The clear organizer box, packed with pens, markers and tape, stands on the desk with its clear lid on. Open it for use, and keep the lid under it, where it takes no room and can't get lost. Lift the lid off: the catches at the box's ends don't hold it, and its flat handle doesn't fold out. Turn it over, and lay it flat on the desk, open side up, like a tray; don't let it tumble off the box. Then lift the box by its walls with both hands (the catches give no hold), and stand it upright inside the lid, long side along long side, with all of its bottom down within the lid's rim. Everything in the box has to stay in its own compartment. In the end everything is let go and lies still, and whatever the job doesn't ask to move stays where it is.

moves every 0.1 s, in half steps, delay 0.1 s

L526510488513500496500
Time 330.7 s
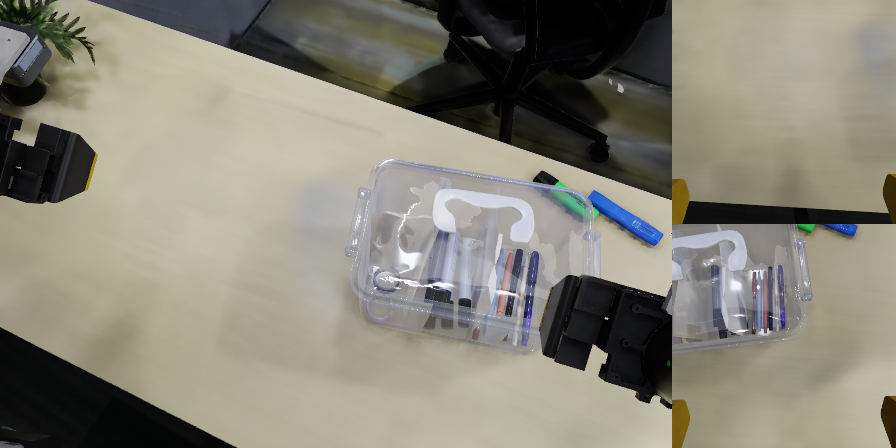C561 R559604285517586548595500468093 L430604329517587546594501465093

L551520476527500492500
L553516473531500491500
L555494481544496486500
L557488495552492486500
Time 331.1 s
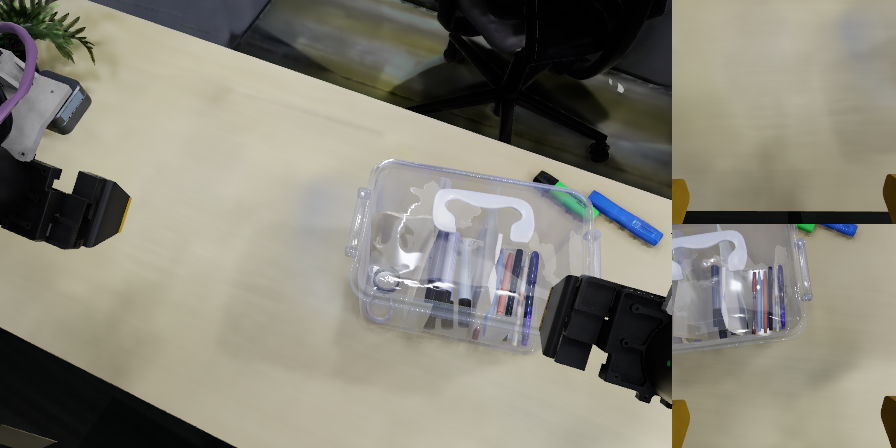C561 R559604285517586548595500468093 L437611323521585548592500460093

L554498498546492488500
L556496498548490487500
L555490502552486486500
L554490500550488485500
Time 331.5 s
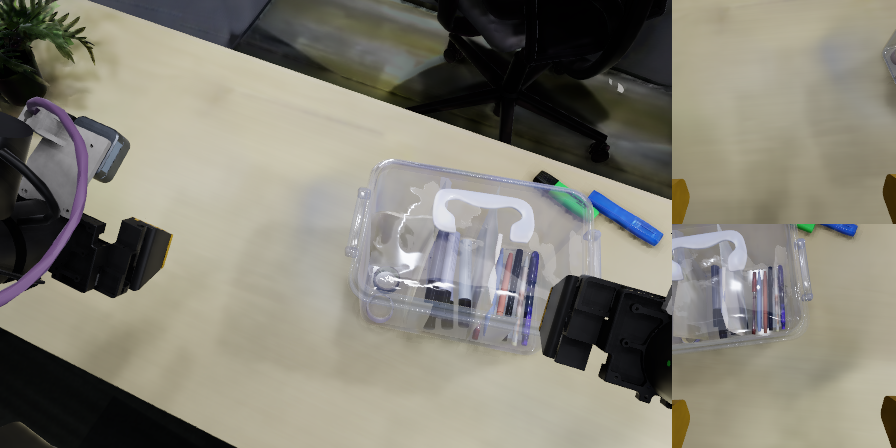C561 R559604285517586548595500468093 L448616317526575561589506456093

L554486500552486484500
L553484503554484484500
L554486498550484485500
L554484498550484487500
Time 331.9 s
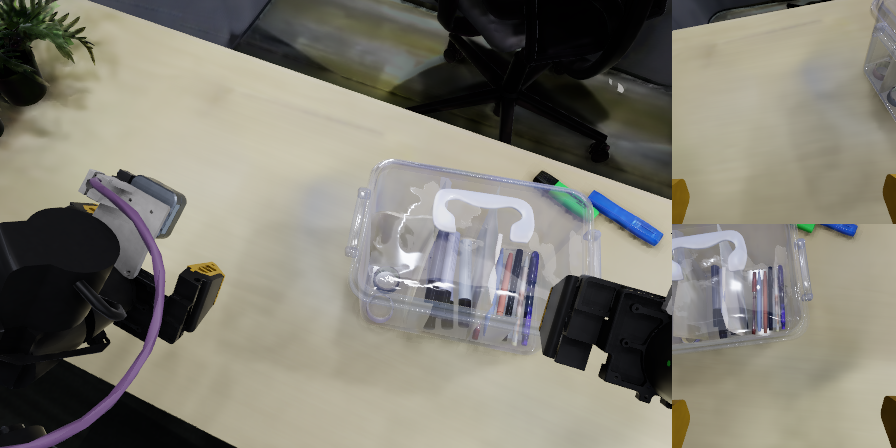C561 R559604285517586548595500468093 L460622312530562573587515452093

L554482498552484486500
L556488498548486487500
L557494495546486492493
L560494492546486494493
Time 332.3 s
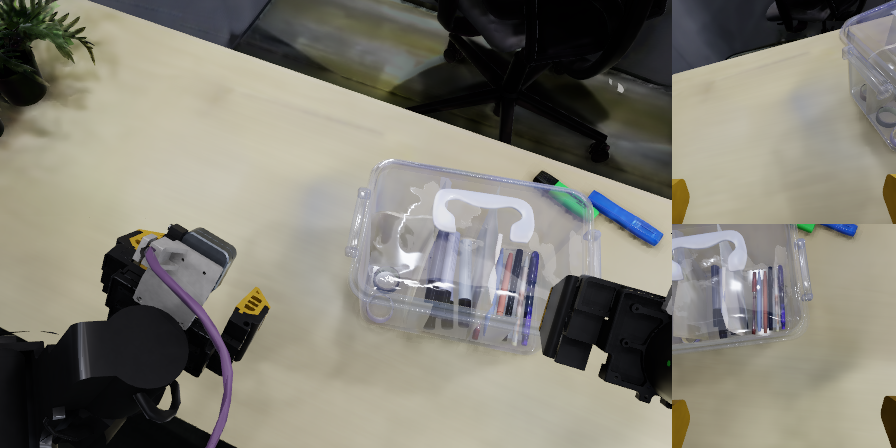C561 R559604285517586548595500468093 L470625308532546583585525454092

L560490490544488495500
L559494486544490501500
L560490486545490503500
L554490485539490505500
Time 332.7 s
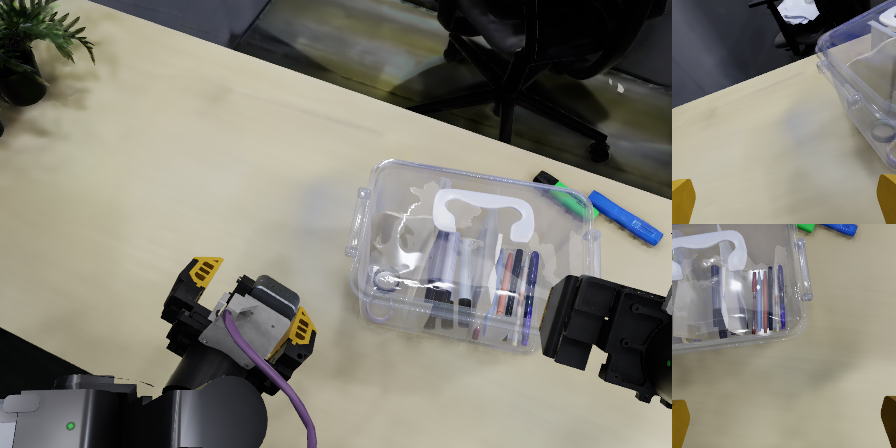C561 R559604285517586548595500468093 L482630305531532590582538458087

L556496485538492509493
L557496482538492514493
L545496484533492511500
L547498483531492518500
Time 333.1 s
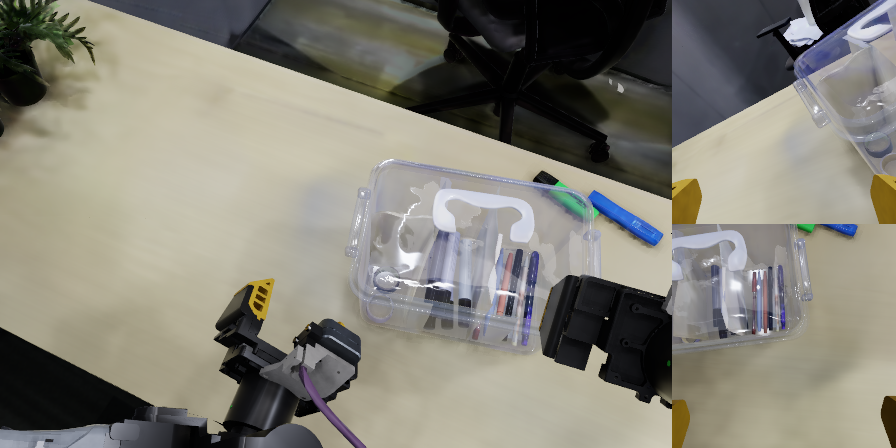C561 R559604285517586548595500468093 L493634301530520593576554464081

L551496482532492522500
L561502479532492530494
L569500479531492534494
L564488483528492531494
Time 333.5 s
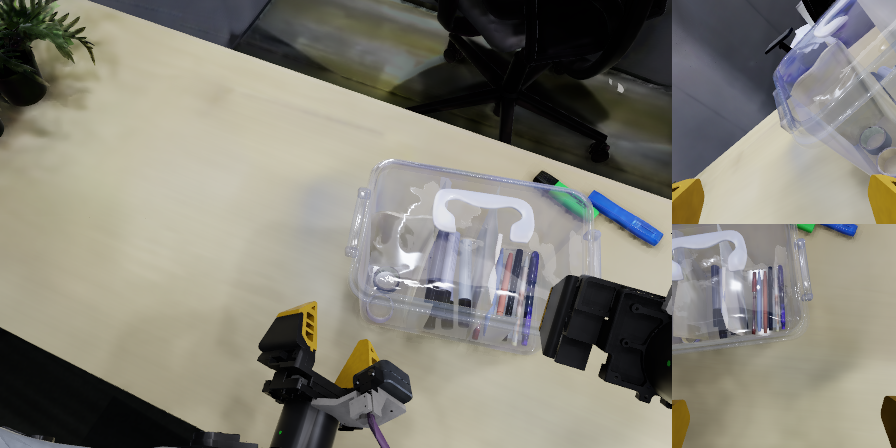C561 R559604285517586548595500468093 L502640298528511595563573473077

L558484484526490532500
L550486487524490537495
L546492488521492540500
L541494490517492543500
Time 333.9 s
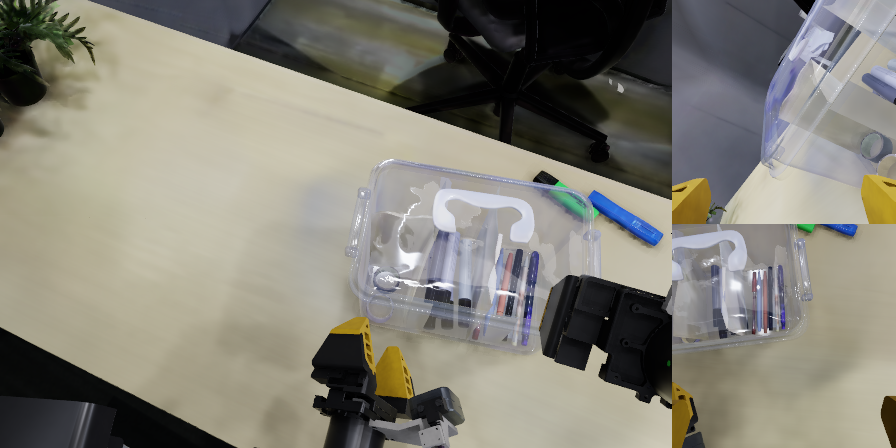C561 R559604285517586548595500468093 L513642296525504597546587484071

L535498491515492543500
L525498492512494534500
L521502494510494533500
L517504495509494531500
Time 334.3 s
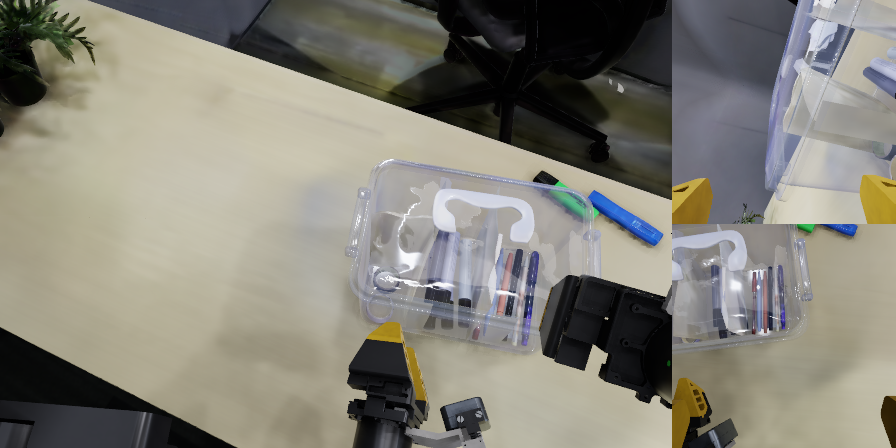C561 R559604285517586548595500468093 L518642295523502597527596492070

L522502495508494527500
L515504495507496523500
L516506497507496523500
L516504499508496525500
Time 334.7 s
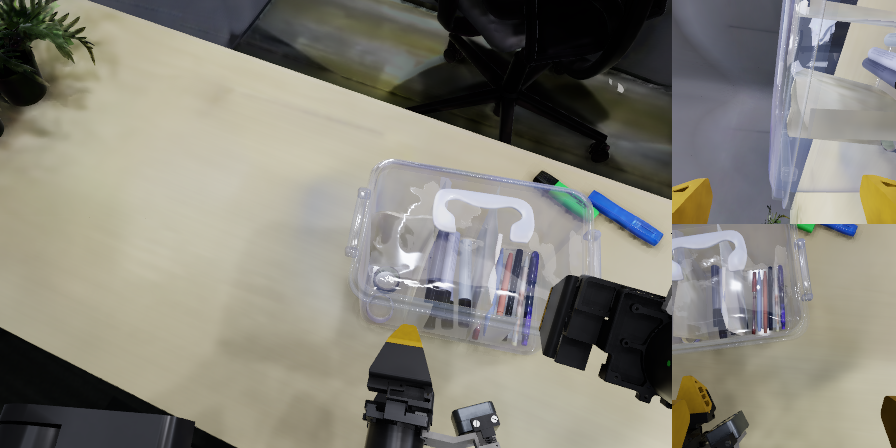C561 R559604285517586548595500468093 L520643295521501598512599496070

L518506499507494529500
L513504500505494522500
L506502500504496513500
L504506501504496511500
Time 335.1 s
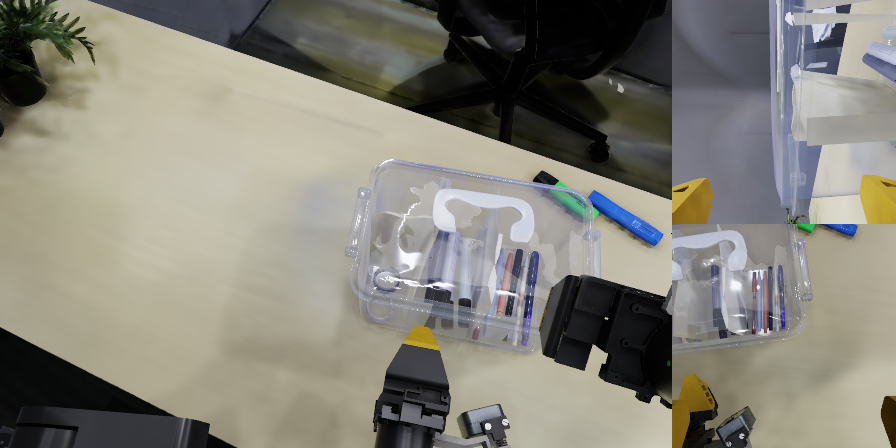C561 R559604285517586548595500468093 L523643295521501598502600499070

L502508499502496508500
L502506499
hold
hold
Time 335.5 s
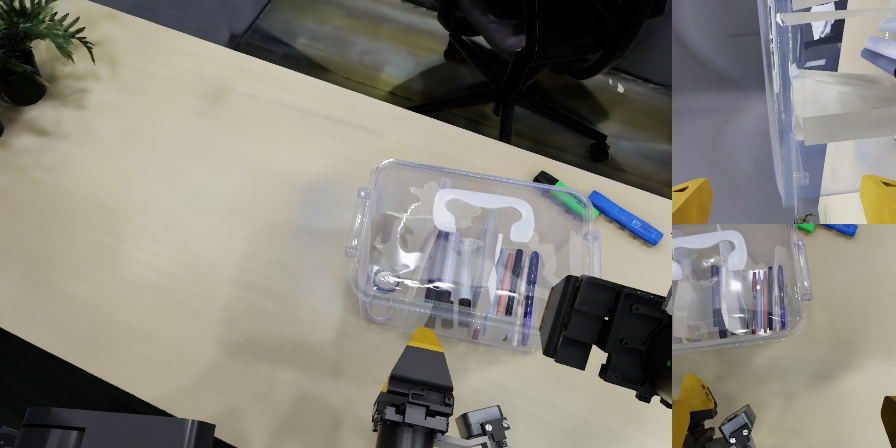C561 R559604285517586548595500468093 L523644295520500598496600500070

hold
hold
hold
hold
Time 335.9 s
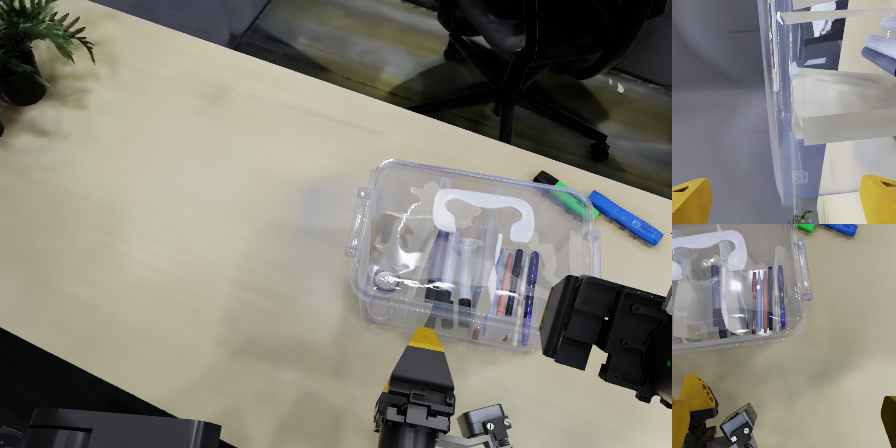C561 R559604285517586548595500468093 L523644295519500598497600500070

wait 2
L507500517
L514496533
L518496547
L520498557
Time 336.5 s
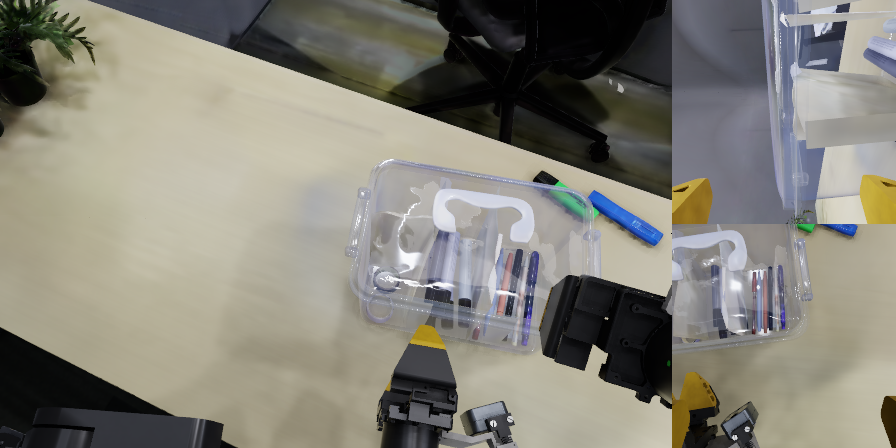C561 R559604285517586548595500468093 L524643296518500598499600500070

L520504550499504504500
L520508538500508506500
L519510521500510506500
L517512514500510506500
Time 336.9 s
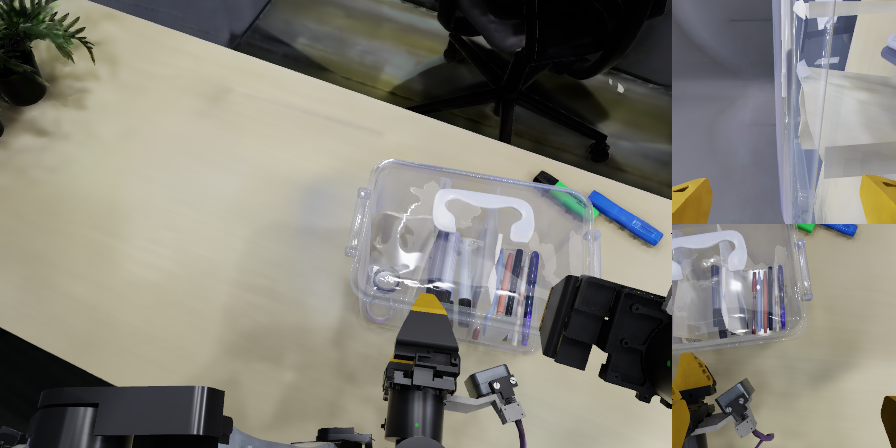C561 R559604285517586548595500468093 L525642304515500599501600500070

L515510508500508506491
L513508509500508506491
L511506507500506506495
L511506507500506506500
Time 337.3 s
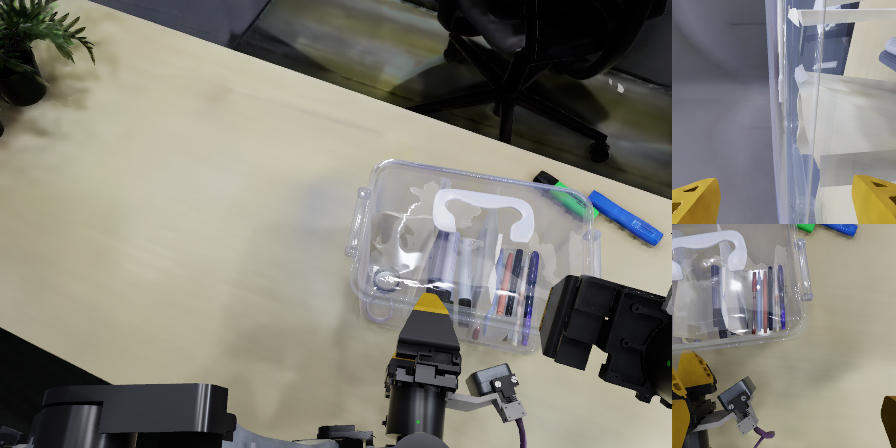C561 R559604285517586548595500468093 L525643304516500599500600500062

L508506506500506506500
L506506505
L502504501499502502460
L501502502498500501460
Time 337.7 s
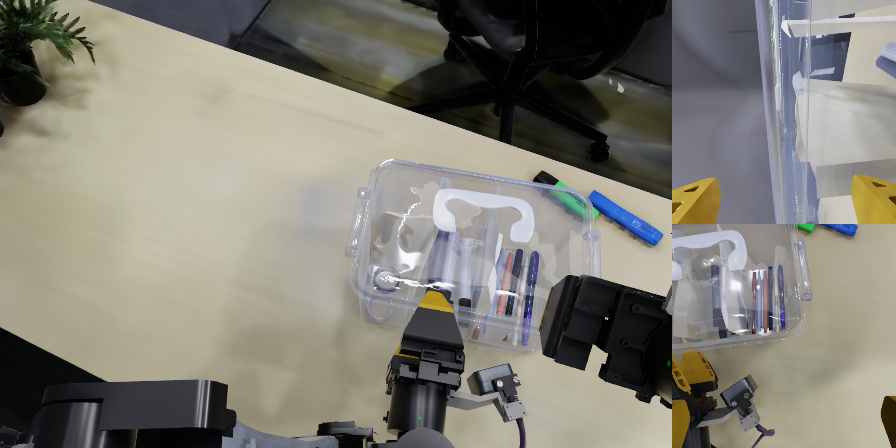C561 R559604285517586548595500468093 L527643305519500598498600500052

L499500502499498498460
L498496501499498496477
L494502502500500500485
L494502502501500502485
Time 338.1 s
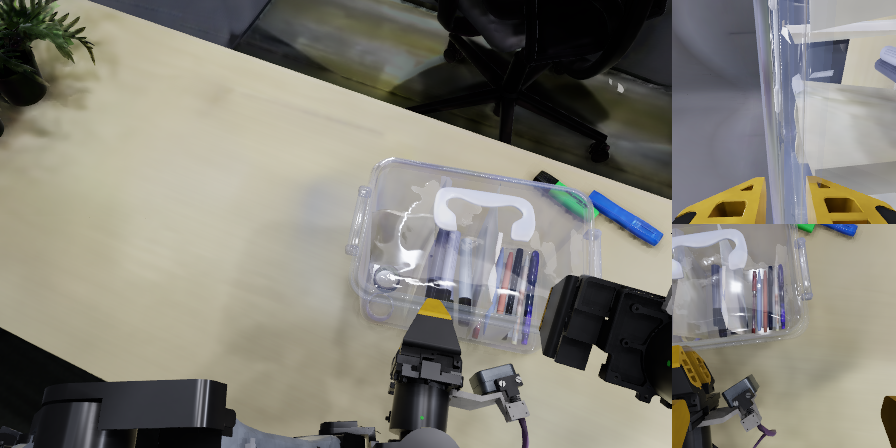C561 R559604285517586548595500468093 L527643305519501598498600500016

L494502502501498502485
L494488502
L494474500
L495436504
L495398506
L498354513
L500322521
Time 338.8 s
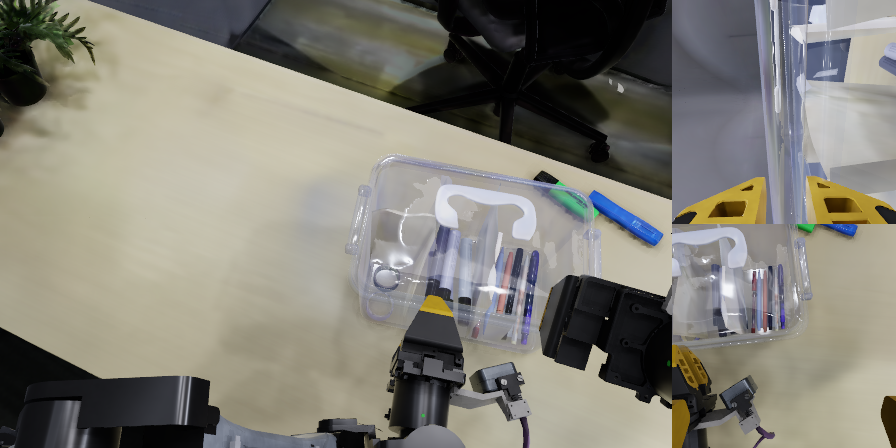C561 R559604285517586548595500468093 L527639305520502598494600499015

L501350516501500491490
L498398507501500491487
L497444497501502496488
L500462494501502496488
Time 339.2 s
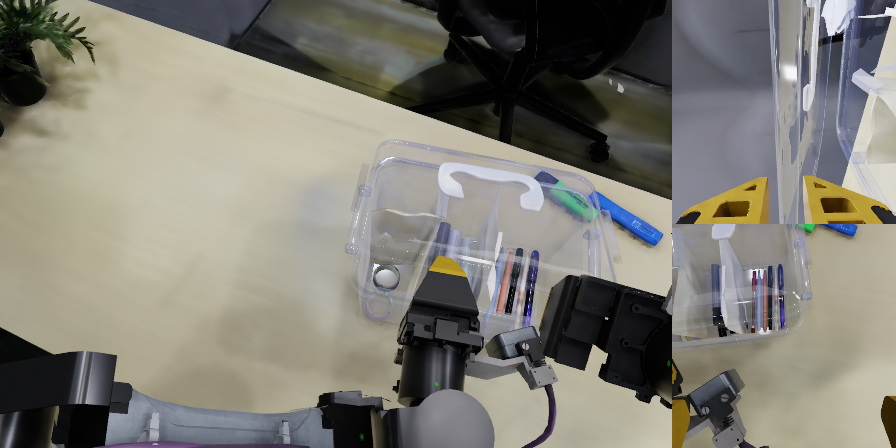C561 R559604285517586548595500468093 L527624309518502598495600499013

L500456494501502491490
L500454494501502489490
L500456494501502489490
L498458494500500487490
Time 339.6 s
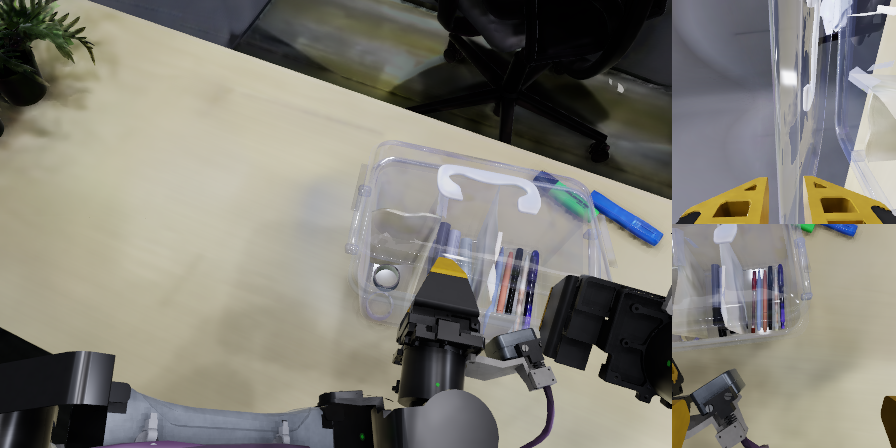C561 R559604285517586548595500468093 L528624309518502598492600499013

L496466495500500487490
L497478497501500491490
L498494499
hold
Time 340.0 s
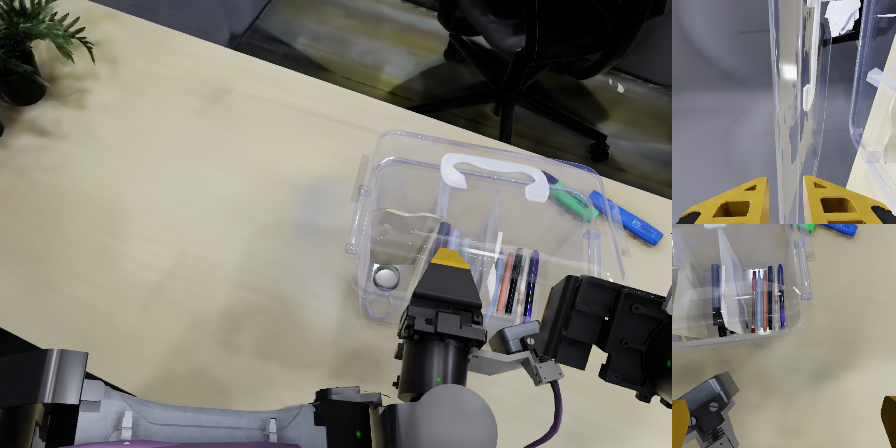C561 R559604285517586548595500468093 L527619309519501598496600500013

hold
hold
L502504499
L502506499
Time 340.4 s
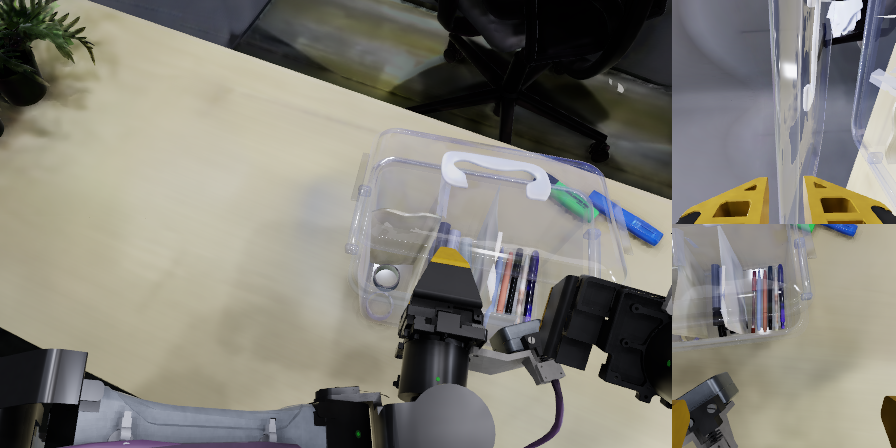C561 R559604285517586548595500468093 L527618309519501598498600500013

L502510499
L502510499
L502510499
L502512499
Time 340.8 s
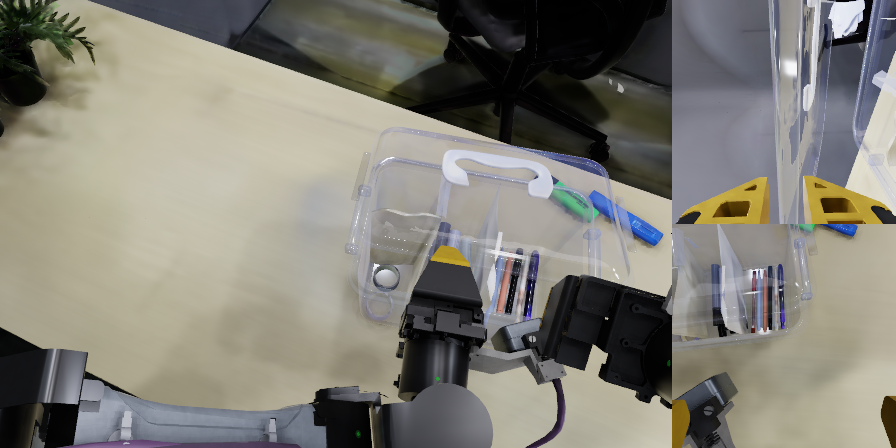C561 R559604285517586548595500468093 L527617309519500598499600500013

L502512499
L477508513496500495490
L454504527496500487490
L429498541493500477490
L415476551493500462490
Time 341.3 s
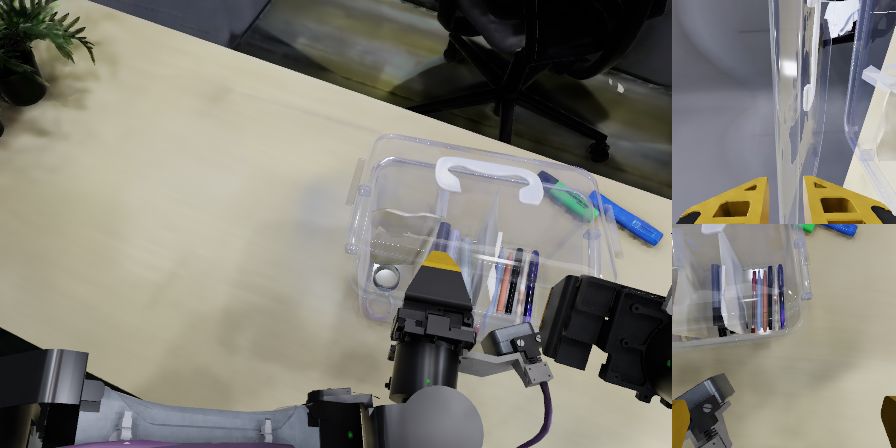C561 R559604285517586548595500468093 L524621309519502598498600499013

L416458553492498452490
L419462548492500448490
L424474544492504448490
L427484541492504452490
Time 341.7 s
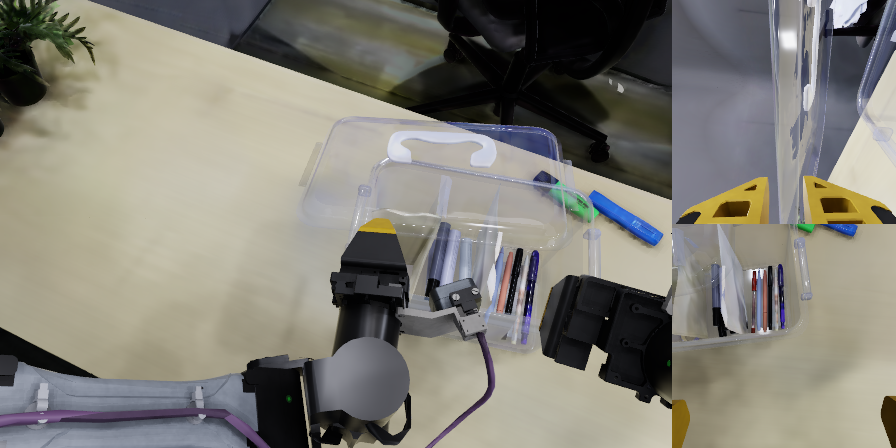C561 R559604285517586548595500468093 L510618318517502599514599496013

L427486543491504450490
L427482543492504448490
L427486541493506450490
L427490541493506450490
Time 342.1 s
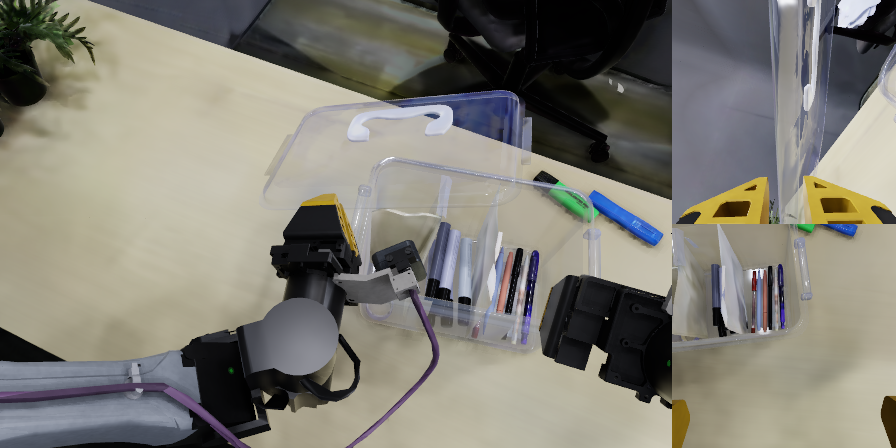C561 R559604285517586548595500468093 L498619325516503599533594492013

L429490541492506448490
L433488540492506448490
L433490540494506447490
L430496538493508450490
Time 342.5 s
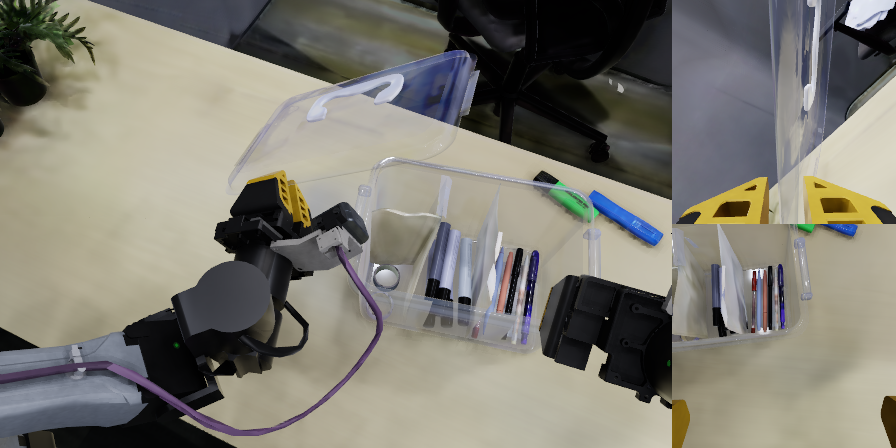C561 R559604285517586548595500468093 L485619333515503599551585489013

L432500538494508452490
L441498533494508445490
L450496528492510440490
L473492515488510414490
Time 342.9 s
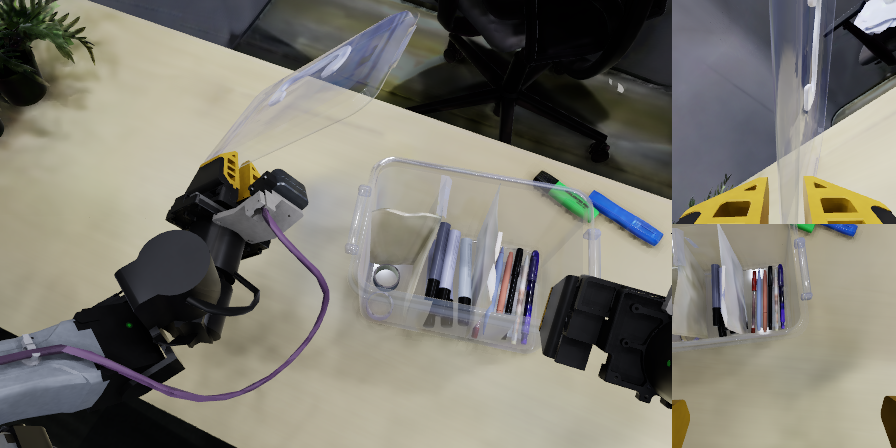C561 R559604285517586548595500468093 L473622340515505599567573487013

L490486503484508388490
L503484495481506362490
L503484495476504346490
L499484496473502337490
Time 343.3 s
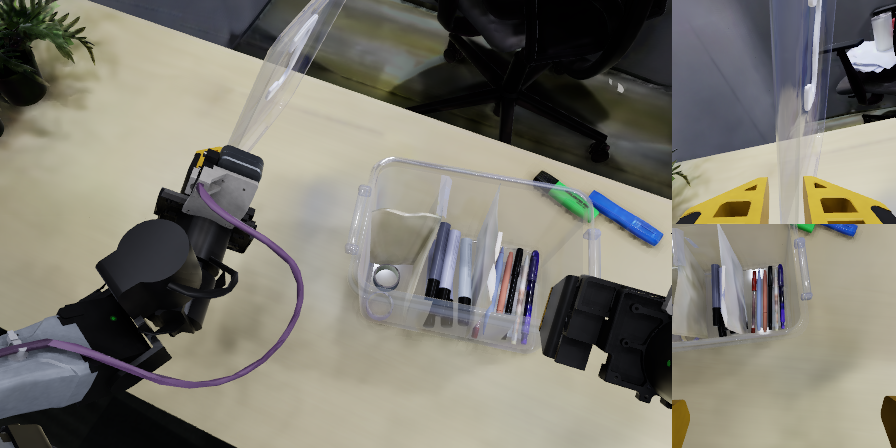C561 R559604285517586548595500468093 L470623342518505598593532482013

L497484497471500331490
L496482495473500337490
L496482495475500343490
L496510495475500372490
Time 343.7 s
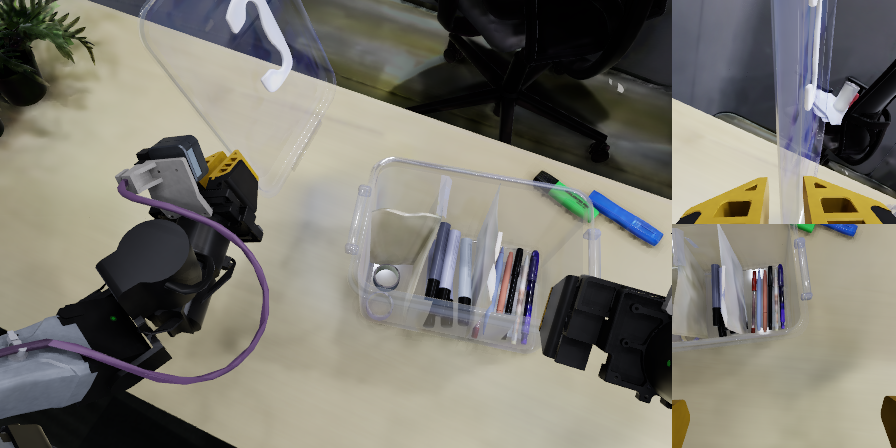C561 R559604285517586548595500468093 L471623342519505598589457485013

L494538495475498399490
L497566497477498424490
L499584498479498439490
L500588500481498451490
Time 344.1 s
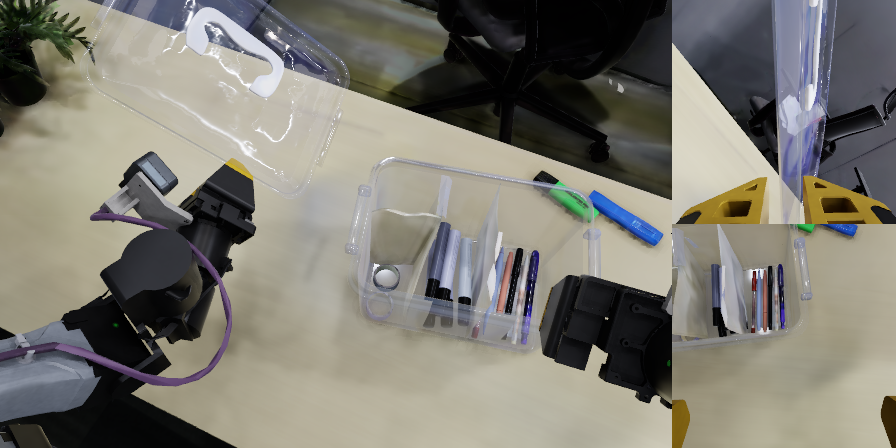C561 R559604285517586548595500468093 L471630341520508598559419494013

L500584500484498455490
L501572502487496452490
L501568502490496453490
L498570501489494451490
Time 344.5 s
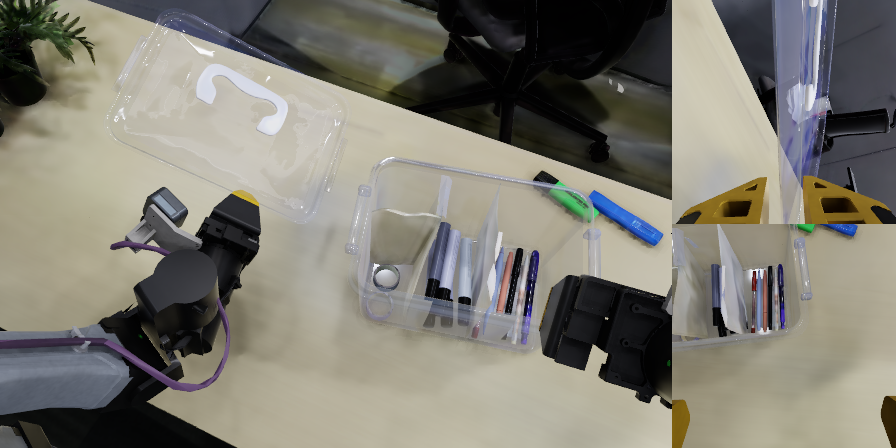C561 R559604285517586548595500468093 L471646340521516597544410505013

L498570501487492450490
L499552502490494455490
L497546503487492452490
L496544501486490448490
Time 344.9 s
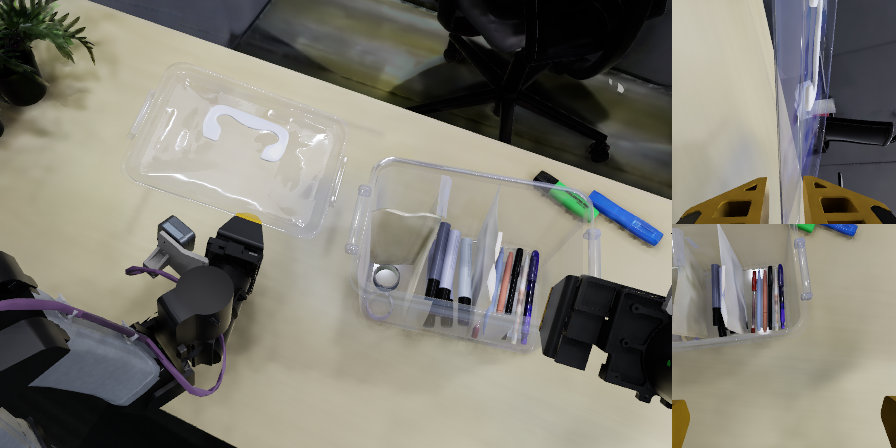C561 R559604285517586548595500468093 L472660340521521595526405515013

L492556502484490461490
L490568503482492476490
L490564503478494490490
L493554504475496495490
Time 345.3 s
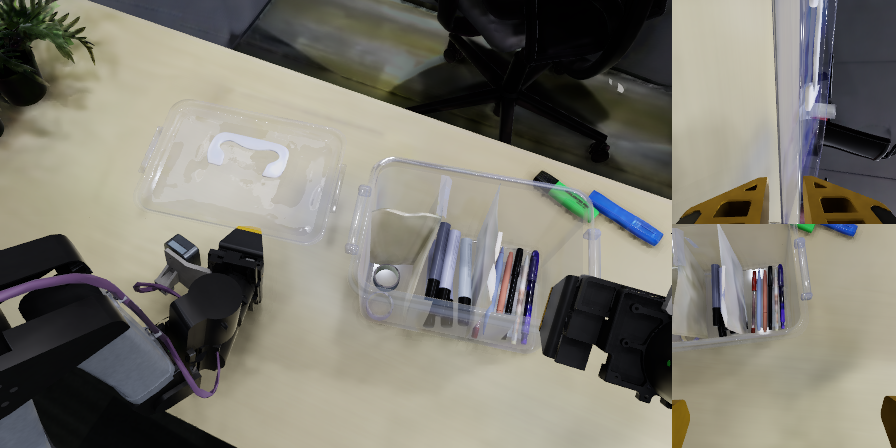C561 R559604285517586548595500468093 L472669340522527594510404525013

L495540504477496499490
L495538504478496503490
L494528502485496505490
L493518504491496505490
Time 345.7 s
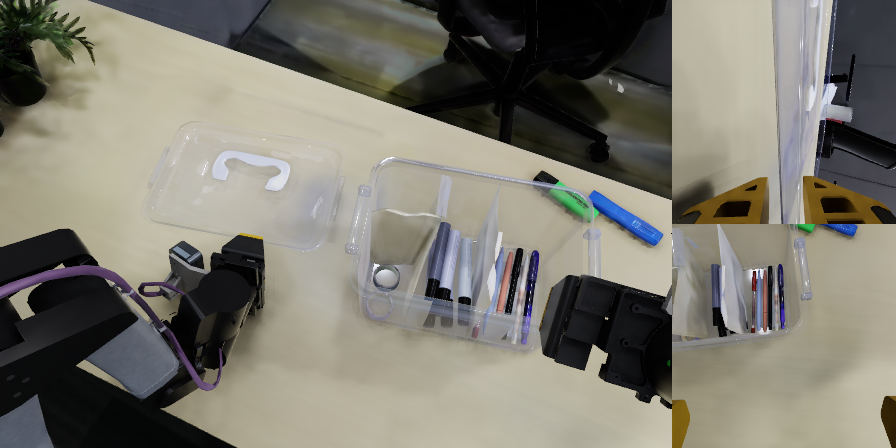C561 R559604285517586548595499468093 L472675339522535591508406534013

L492502509495496504518
L492498509495496504518
L488488493495496504524
L485480477495498506510
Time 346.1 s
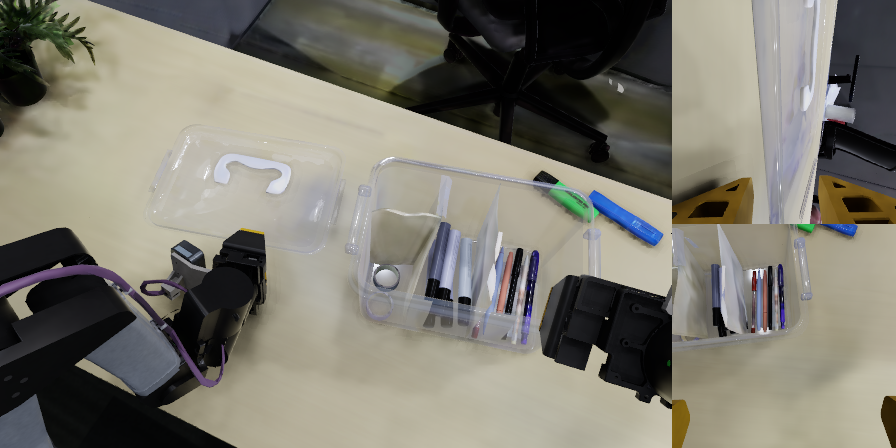C561 R559604285517586548595499468093 L473674340522536591507407535031

L479476458489502518514
L470484444481506535510
L472476450481512546505
L467476462481516554500
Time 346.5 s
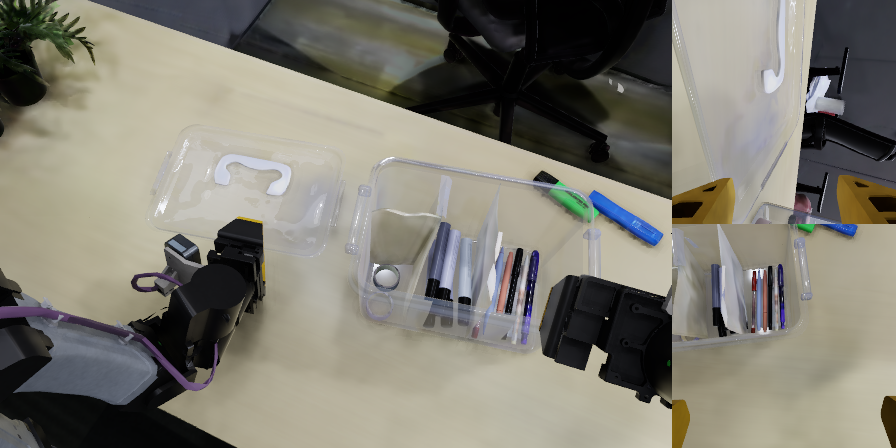C561 R559604285517586548595499468093 L474664336526534590507406534047

L469488474480514556500
L485482477480520558500
L494474475481526560500
L490488476480524552500
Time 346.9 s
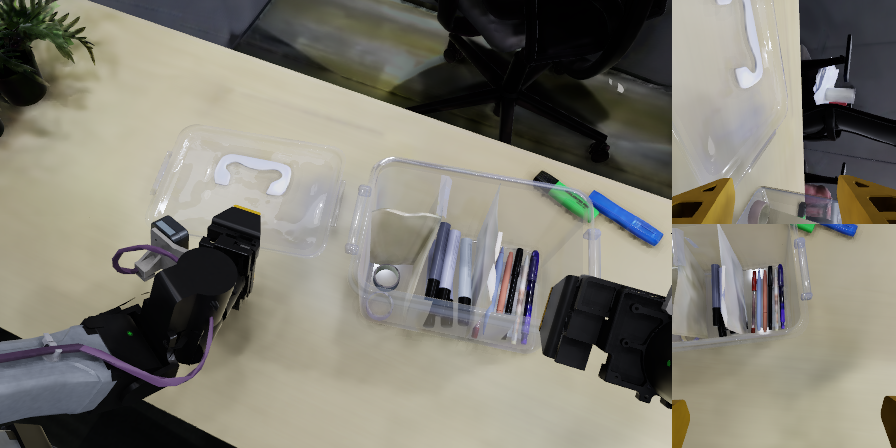C561 R559604285517586548595499468093 L473653334526540588523409534047

L497482470481526554500
L503482463480530558500
L514472458483534560500
L519466454485538559500
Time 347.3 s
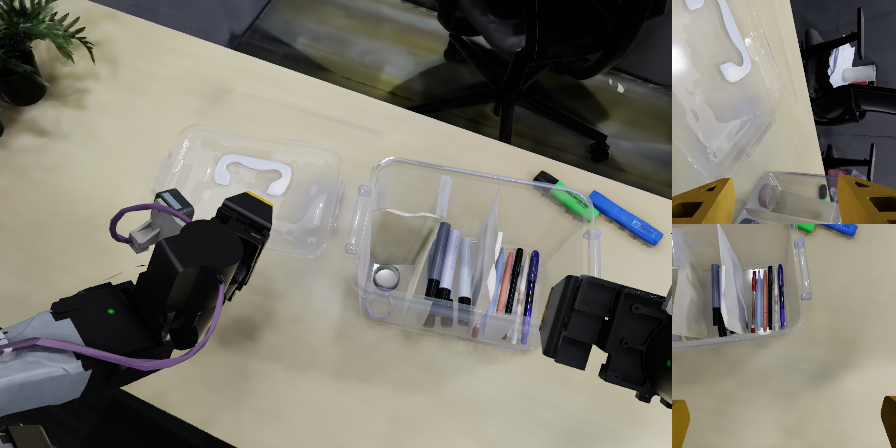C561 R559604285517586548595499468093 L476644332529548583543416533047

R507510508 L521476452483538562500
R514520517 L518484450484536564500
R527540534502496501491 L519496452484536564500
R538556549503494503491 L519514454485534565500
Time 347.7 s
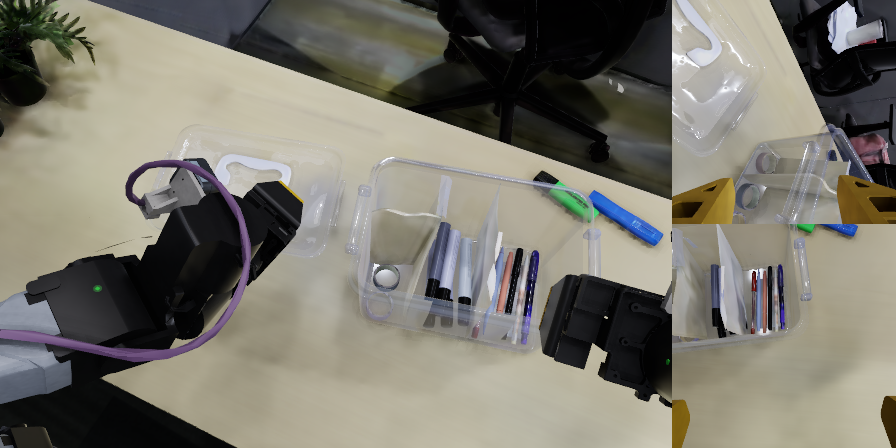C561 R559605285517586548595500468091 L484631328534553577562425524047

R534548548505494503495 L505532463484526557500
R535546554507494502490 L504534465485524555500
R537544558511492501490 L505528467487524552500
R538548557511492501495 L510520470488524550500
